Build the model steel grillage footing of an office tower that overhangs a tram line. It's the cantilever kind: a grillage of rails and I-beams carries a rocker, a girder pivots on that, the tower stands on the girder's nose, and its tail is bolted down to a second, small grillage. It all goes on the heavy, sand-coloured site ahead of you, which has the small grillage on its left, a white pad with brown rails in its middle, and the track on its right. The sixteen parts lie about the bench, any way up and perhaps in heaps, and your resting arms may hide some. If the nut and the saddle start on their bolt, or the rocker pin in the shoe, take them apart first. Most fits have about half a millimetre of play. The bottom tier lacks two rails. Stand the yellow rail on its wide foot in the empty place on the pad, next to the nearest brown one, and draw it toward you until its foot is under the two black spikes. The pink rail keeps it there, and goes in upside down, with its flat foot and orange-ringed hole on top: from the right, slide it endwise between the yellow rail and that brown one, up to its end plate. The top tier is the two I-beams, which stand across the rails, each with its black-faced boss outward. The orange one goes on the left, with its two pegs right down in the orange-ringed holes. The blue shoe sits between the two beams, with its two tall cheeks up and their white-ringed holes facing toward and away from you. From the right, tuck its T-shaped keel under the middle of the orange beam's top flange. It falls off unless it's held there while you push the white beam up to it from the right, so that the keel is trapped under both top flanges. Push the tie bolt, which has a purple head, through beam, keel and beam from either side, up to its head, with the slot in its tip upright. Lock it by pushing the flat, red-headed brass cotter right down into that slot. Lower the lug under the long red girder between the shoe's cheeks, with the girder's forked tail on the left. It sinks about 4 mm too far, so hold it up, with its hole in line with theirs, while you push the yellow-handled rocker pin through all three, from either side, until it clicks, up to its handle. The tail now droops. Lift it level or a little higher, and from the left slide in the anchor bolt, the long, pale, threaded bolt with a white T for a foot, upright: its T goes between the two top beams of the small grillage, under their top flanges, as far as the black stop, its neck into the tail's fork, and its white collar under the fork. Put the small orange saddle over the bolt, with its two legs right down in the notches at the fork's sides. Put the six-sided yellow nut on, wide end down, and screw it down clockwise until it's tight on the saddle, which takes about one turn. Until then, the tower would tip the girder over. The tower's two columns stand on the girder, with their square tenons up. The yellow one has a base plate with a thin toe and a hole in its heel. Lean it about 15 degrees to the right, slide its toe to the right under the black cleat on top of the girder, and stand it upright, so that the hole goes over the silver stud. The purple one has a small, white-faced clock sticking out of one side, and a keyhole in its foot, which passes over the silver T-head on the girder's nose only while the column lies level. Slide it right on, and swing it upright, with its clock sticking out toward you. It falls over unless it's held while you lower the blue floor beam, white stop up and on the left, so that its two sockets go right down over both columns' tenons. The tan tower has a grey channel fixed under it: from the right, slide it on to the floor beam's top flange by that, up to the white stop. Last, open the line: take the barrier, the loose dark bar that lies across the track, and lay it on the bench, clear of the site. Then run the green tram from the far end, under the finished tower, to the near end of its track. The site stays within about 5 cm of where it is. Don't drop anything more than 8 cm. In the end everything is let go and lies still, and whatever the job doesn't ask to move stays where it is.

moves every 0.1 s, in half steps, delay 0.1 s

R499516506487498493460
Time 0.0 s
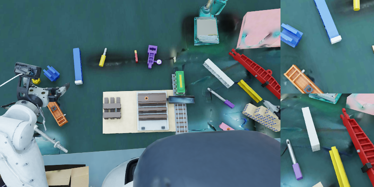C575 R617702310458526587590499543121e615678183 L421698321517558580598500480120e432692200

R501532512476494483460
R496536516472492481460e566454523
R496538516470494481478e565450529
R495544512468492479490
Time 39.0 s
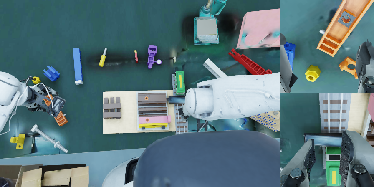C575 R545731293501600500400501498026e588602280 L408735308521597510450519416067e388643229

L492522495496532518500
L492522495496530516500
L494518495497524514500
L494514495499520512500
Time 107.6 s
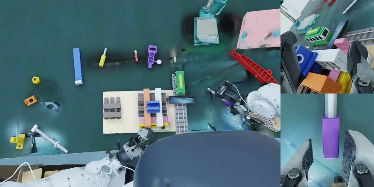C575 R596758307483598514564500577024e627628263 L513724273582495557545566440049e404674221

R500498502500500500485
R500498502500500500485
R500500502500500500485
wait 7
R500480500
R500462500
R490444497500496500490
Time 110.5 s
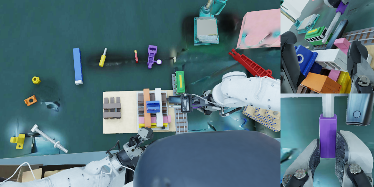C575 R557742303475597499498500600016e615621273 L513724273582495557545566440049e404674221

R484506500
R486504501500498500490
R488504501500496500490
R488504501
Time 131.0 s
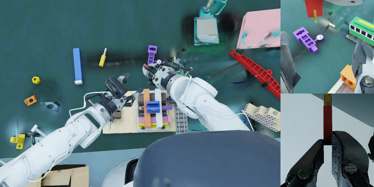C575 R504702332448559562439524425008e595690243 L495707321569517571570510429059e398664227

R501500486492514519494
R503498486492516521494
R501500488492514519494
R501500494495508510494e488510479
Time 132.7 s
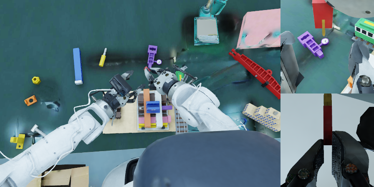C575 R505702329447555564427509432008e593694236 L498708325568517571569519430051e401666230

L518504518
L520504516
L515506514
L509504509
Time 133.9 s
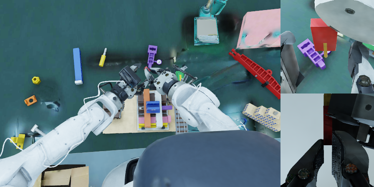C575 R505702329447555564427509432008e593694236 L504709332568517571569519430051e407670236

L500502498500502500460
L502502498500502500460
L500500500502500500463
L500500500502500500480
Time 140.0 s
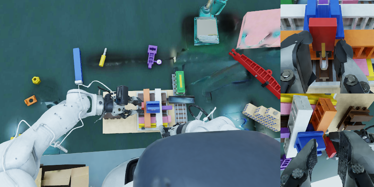C575 R519718276457589512416465460022e614685234 L501734302596527501502497400021e413666248

L500506500
L500510500
L500512500
L500508500
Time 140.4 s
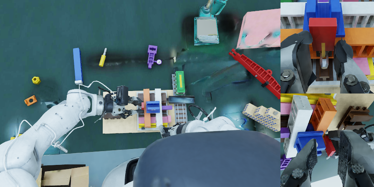C575 R519718276457589512416465460022e614685234 L501736302596527501502498400021e414666248

Le499492506
Le497492506
hold
hold
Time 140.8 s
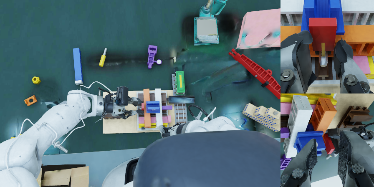C575 R519718276457589512416465460022e614685234 L501737302596527501502497400021e415666249

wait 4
L500504502
L500510500
L498508500
L498510498
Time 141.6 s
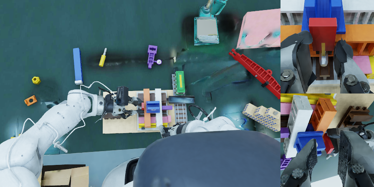C575 R519718276457589512416465460022e614685234 L501737302596527501502498400021e416667250

L500514498
L500512498
L500508498
L498506498
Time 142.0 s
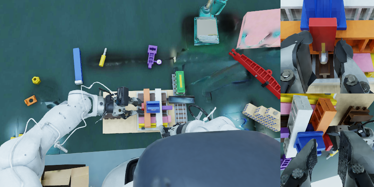C575 R519718276457589512416465460022e614685234 L501739302596527501502498400021e417667250

L498506498
L500508498
L500506498e503494508
L500504498e499492508
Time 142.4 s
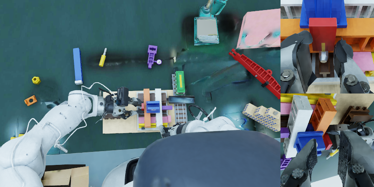C575 R519718276457589512416465460022e614685234 L501740302596527501502498400021e417668250

L498504498
hold
hold
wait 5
L498502500500500500517
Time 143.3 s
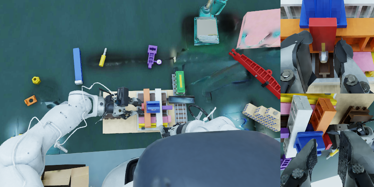C575 R519718276457589512416465460022e614685234 L501740302596527501502498400021e418667251

L498502500500500500517
L502498500500498500512
L504494500
L504492500
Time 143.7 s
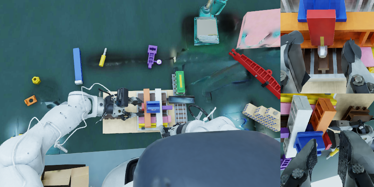C575 R519718276457589512416465460022e614685234 L500741301596528501502498400037e417667251

L504492502
L504492502
L504492502
L504492504
L504492504
L504494502
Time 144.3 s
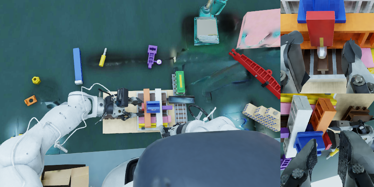C575 R519718276457589512416465460022e614685234 L501741302596528502502498400037e417667251

L504494502
L504494502
L504494502
L504496500
L502496500
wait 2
R528494503 L484494500
R558488504 L468490501
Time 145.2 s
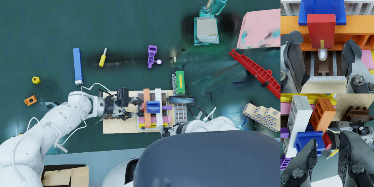C575 R519718276456589512416464460022e615684233 L500740302596527502503498400037e417666250

R555490508 L468492503
R556490506e554456482 L461490508498496502500
R564486505e563442476 L446488512496492504500
R557488508 L450492515497492506500
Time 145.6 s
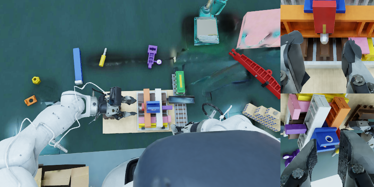C575 R531715276456589512416464460022e624677229 L493738303596528503505496400037e413664249

R528496505 L463496528495482510529
R506500501 L470498541488472515529
L465500543488470517517
L470500541488470515500
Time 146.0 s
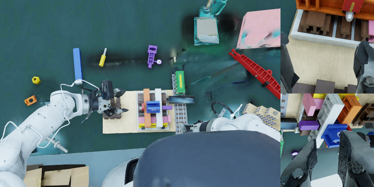C575 R536715277457589513415465460022e629672227 L483739311590539519524491403065e406660245

Re508490505 L469502543488470515500
Re508488505 L469504543488470517500
L471502545488470517500
L471498545488470515500
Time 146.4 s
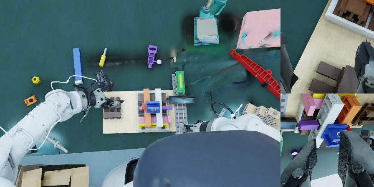C575 R536714277457589513416465460022e630671227 L477740319580551532545486412065e402658243

L471498547488470515500
L469500547488470517500
L471498547490470517500
L471498547490470517500
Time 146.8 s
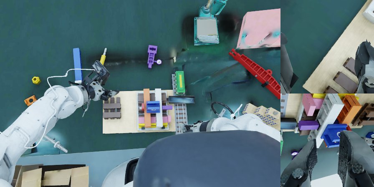C575 R536714277457589513416465460022e630671228 L470742329563564544566485426065e401656243

L471498547488470517500
L473498547488470515500
L475498548490470515500
L471500549490468517500
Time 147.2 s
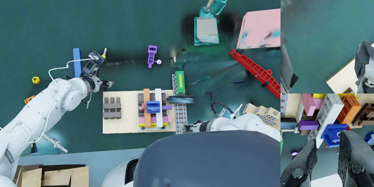C575 R536714277457589512416465460022e630671228 L463743338543575550583489445065e402655246

L485498531495482510500
L487496527495486508500
L477502530491480511500
L482496534493482509500e524510517
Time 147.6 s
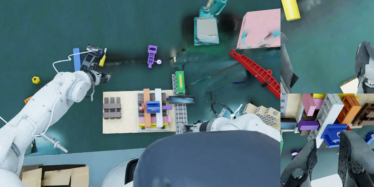C575 R536714277457589512416465460022e630671228 L458744345526583550592494462065e406655251

L492496521498490504500e515510508
L492502515498490504500
L489506513495490506500
L490500515497490506500
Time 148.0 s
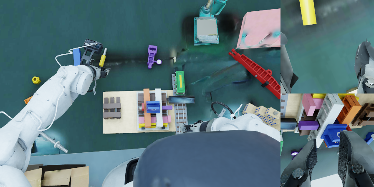C575 R536714277457589512416465460022e630671228 L456744349519585549595497469065e410656253

L488500515497490506500
L493500513498492504500
L493498513498492504500
L491500513498492504500
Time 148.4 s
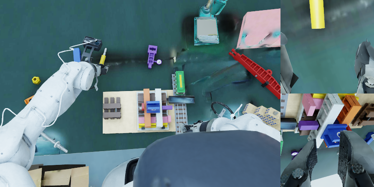C575 R536714277457589512416465460022e630671228 L454744351514586549597499475065e412656255

L495498512
L495498506
L498498504
L498498504
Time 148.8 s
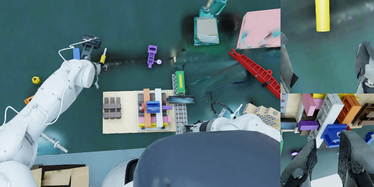C575 R536714277457589512416465460022e630671228 L453744352511587548597500477065e414656256

hold
hold
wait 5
L501510506500500500481
L503520510500500500481
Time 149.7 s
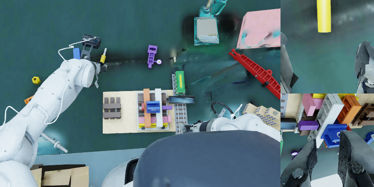C575 R536714277457589512416465460022e630671228 L453745353511587548597500477058e415657257

L505524513500500500488
L501528510
L501532510
L501532510
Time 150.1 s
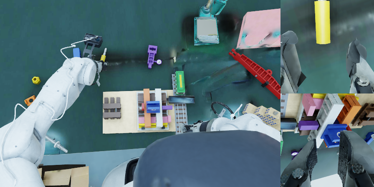C575 R536714277457589512416465460022e630671228 L454748356512587549597500477047e419658259

L501528508
L499524508
L498516504
L498514502
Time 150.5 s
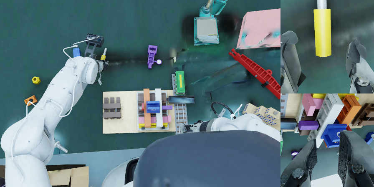C575 R536714277457589512416465460022e630671228 L455753359512587548597500477047e425660261

L500514502
L502516502
L500514502
L498514502
